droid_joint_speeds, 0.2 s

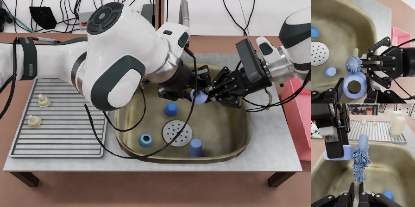R joints 33 0 -8 -132 73 126 -122, 434 -134 267, -8 82 -57, 99 11 3, 12. L joints -40 13 -18 -110 -13 155 -51, 403 -97 326, 19 -55 -81, 5 -82 57, 44. Camera -1 7 873, 56 1 -83, 2 -100 0

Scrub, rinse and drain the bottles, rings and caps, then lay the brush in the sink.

[0.03, -0.06, 0.05, 0.06, -0.06, 0.03, 0.18, 1.00, 0.00, 0.00, 0.00, 0.00, 0.00, 0.00, 0.00, 0.96]
